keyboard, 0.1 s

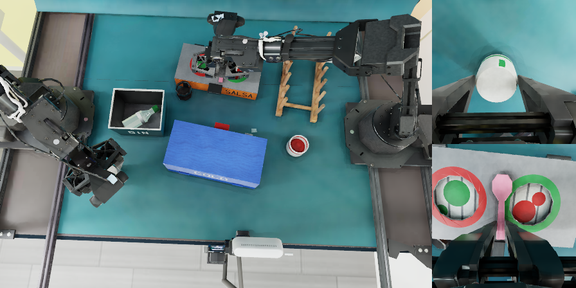R 25 770 423, 4 97 25, 99 -2 -11, 9. L -274 784 129, 12 98 -13, -70 0 -71, 53. Camera 836, 1 96 26, 100 -1 0

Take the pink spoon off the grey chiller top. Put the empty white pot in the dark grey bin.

R> d14 r11 s13 k1 q5 x9 L> d5 r15 w5 q3 x15
